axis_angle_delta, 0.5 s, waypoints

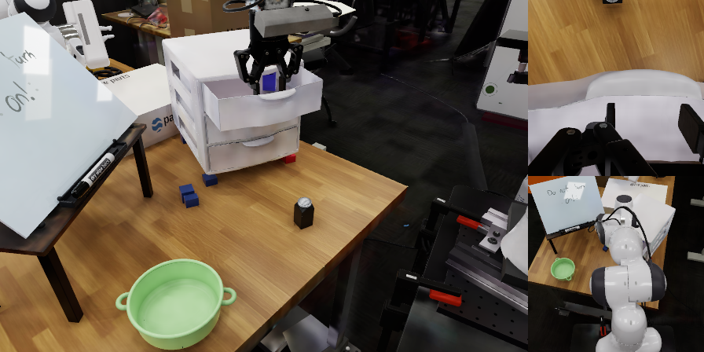R 564 22 280, -2 1 -100, 57 82 -1, 56. Camera 189 676 599, 42 -70 -57, -86 -51 0

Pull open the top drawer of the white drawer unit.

position: -10.2 6.7 0.1; rotation: -0.44 -0.85 0.27 1.6; gripper: 5.6
